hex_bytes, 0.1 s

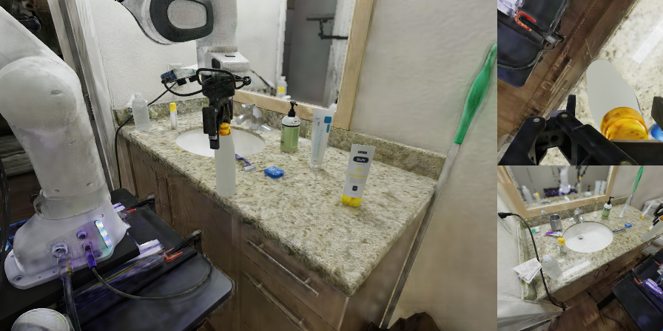R -68 232 606, -1 100 -1, 24 1 97, 76. Camera 379, 1 44 90, 100 -2 0

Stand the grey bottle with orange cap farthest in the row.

7FD7FA80380080080023E
